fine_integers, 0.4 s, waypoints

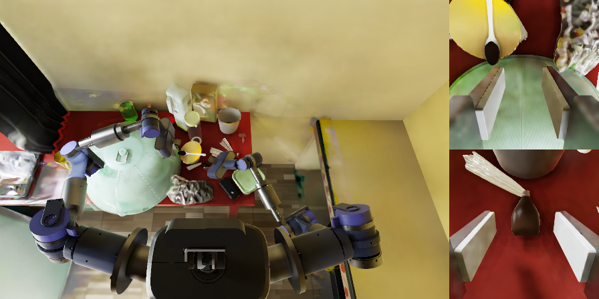R 475 42 37, 33 56 -76, 86 -50 0, 47. L 470 199 213, -2 -14 -99, -100 4 1, 30. Camera -92 -32 1332, 46 -1 -89, 0 -100 1
47546,4185,3719,-23108,-13258,-8477,4736,46975,19935,21318,20945,-21878,1387,3034

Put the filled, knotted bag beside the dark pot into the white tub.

48042,4246,1921,-23120,-13349,-8494,4634,46970,19935,21294,20945,-21879,1385,3034
